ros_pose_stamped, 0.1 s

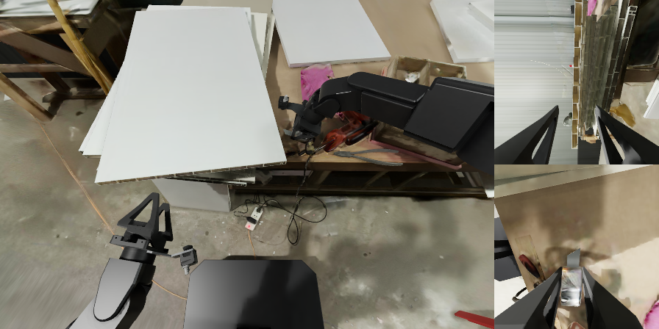R 623 -126 22, 9 32 -94, 96 -26 0, 31. L 353 207 129, 99 -15 -2, -2 0 -100, 56. Base. Camera 219 25 524, 50 0 -87, 0 -100 0
right_pose: {position: {x: 0.6230, y: -0.1257, z: 0.0224}, orientation: {x: -0.784, y: -0.597, z: -0.135, w: 0.104}}
right_gripper: {position: 0.0314}
left_pose: {position: {x: 0.3531, y: 0.2068, z: 0.1293}, orientation: {x: -0.465, y: 0.540, z: -0.530, w: 0.459}}
left_gripper: {position: 0.0561}
base: {forward: 0.0000, left: 0.0000, turn_left: 0.000}

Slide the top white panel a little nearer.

right_pose: {position: {x: 0.6128, y: -0.1245, z: 0.0324}, orientation: {x: -0.784, y: -0.599, z: -0.120, w: 0.110}}
right_gripper: {position: 0.0000}
left_pose: {position: {x: 0.3780, y: 0.2068, z: 0.1364}, orientation: {x: -0.459, y: 0.535, z: -0.537, w: 0.463}}
left_gripper: {position: 0.0562}
